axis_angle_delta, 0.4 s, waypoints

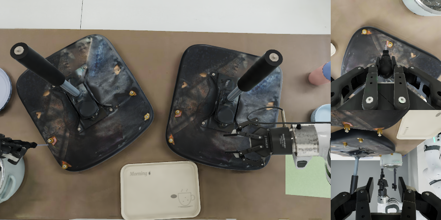R 449 -181 238, -7 91 -42, -100 -7 1, 45. L 436 428 242, 1 -5 -100, 51 86 -4, 26. Camera 450 15 874, 15 -1 -99, 1 -100 1

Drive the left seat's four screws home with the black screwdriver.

right position: 0.0 0.0 0.0; gripper: 4.5
left position: 1.6 0.4 -0.4; rotation: 0.84 0.21 0.50 3.0; gripper: 0.0
